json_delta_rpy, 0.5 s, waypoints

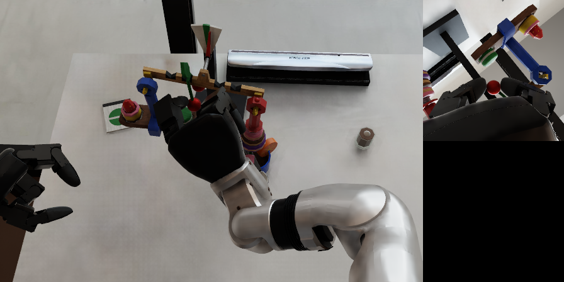R 375 13 154, 92 13 -38, 14 78 61, 18, tips -12 65 124, -13 93 122, -48 37 56. L 260 181 120, -14 -92 -38, 97 -20 15, 28, tips 23 67 122, 26 103 127, 51 42 48. Camera -3 -26 708, 50 2 -87, -2 -100 -4

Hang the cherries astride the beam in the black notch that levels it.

{"right": {"position": {"x": -1.0, "y": 1.3, "z": -1.1}, "rotation": {"roll": 0.0, "pitch": 0.3, "yaw": 0.3}, "grip": 0.11, "index": {"index_x": -0.1, "index_y": 0.4, "index_z": 0.1}}, "left": {"position": {"x": -0.2, "y": -0.2, "z": 0.0}, "grip": 0.37, "thumb": {"thumb_x": 0.0, "thumb_y": 0.1, "thumb_z": 0.0}, "index": {"index_x": -0.1, "index_y": -0.4, "index_z": -0.1}, "middle": {"middle_x": 0.0, "middle_y": 0.0, "middle_z": -0.2}}}
